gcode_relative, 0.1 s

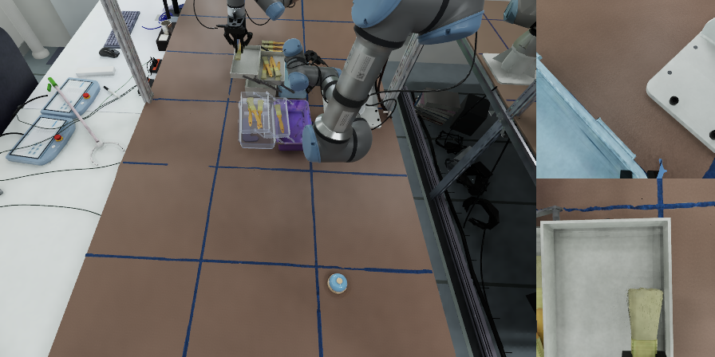R 543 -192 166, 0 0 -100, 100 -4 0, 21. L 208 -54 56, -32 -30 -90, -69 72 0, 16. Camera 380 1118 1009, 0 -56 -83, -100 -3 2

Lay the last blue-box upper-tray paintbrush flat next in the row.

T1 G91 G1 X-0.7 Y-1.9 Z0.3 A0.0 B0.0 C-0.4 S0.2
T2 G91 G1 X0.0 Y0.0 Z0.0 A0.0 B0.0 C0.0 S0.0
